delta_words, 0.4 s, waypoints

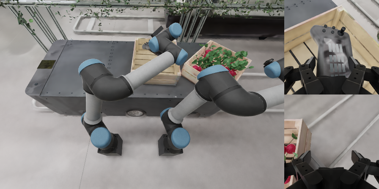R 894 596 554, 39 84 39, 71 -1 -70, 85. L 110 614 795, -29 80 52, 67 -22 71, 68. Camera 832, 2 86 51, 100 -2 0

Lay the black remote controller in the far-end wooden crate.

R right 0 tipaway 0 open 1 L down 115 near 1 tipaway 0 close 40
